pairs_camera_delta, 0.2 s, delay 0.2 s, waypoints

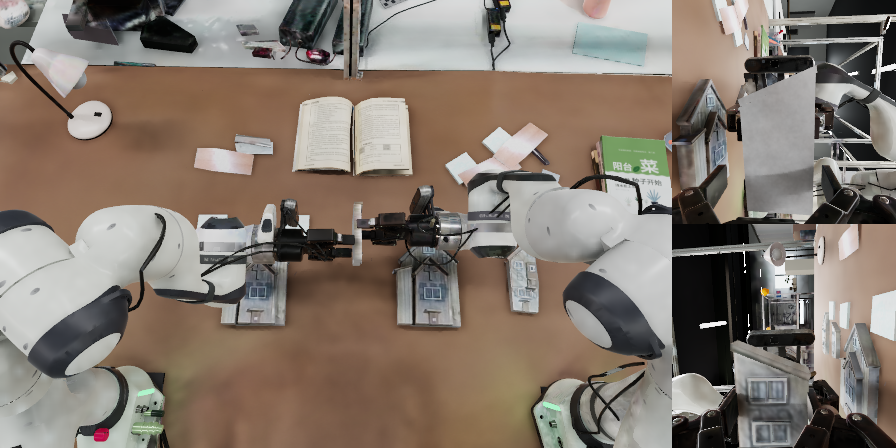R 53 12 1011, -100 -2 -3, -3 38 93, 63. L 41 51 998, 100 2 3, 3 -38 -93, 87. Camera 1129, -1 -38 -93

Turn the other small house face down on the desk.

R: position x=+0 y=+0 z=+0 rotation rx=-0.3 ry=+0.1 rz=+0.0 grip=-40 | L: position x=+7 y=-2 z=-1 rotation rx=-0.1 ry=+0.1 rz=-0.1 grip=-4
